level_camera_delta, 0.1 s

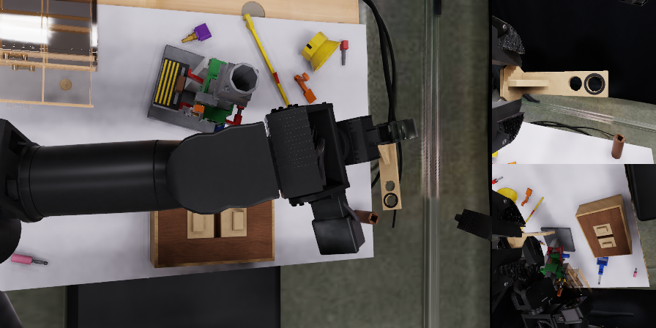R 451 476 -51, -61 72 32, -73 -67 13, 13. L 396 576 71, 82 54 17, -53 84 -12, 39. Camera 876, 30 95 4, 95 -30 0

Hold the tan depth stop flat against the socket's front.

R500500500500500500501 L483512494489490486461
